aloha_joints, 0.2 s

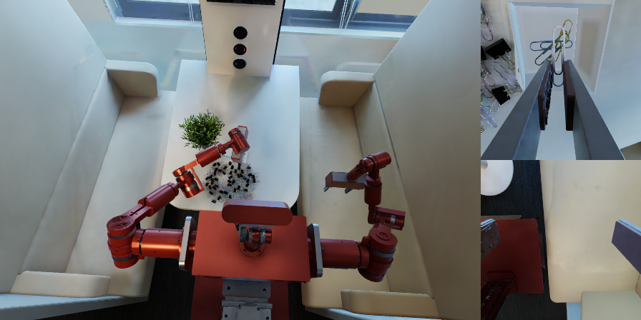R joints 141 -57 -100 -101 50 140 25, 331 -419 90, 4 0 -100, -2 -100 0, 94. L joints -140 -112 146 -56 -23 87 -140, 527 33 58, 24 -14 -96, 95 -15 26, 9. Camera -105 40 1201, 46 0 -89, 5 -100 2
[-2.445, -1.958, 2.554, -0.980, -0.399, 1.514, -2.439, 0.09, 2.458, -0.998, -1.751, -1.771, 0.866, 2.446, 0.432, 1.00]

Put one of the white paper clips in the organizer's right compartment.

[-2.452, -1.956, 2.569, -0.893, -0.427, 1.431, -2.413, 0.00, 2.458, -0.998, -1.751, -1.771, 0.866, 2.446, 0.432, 1.00]
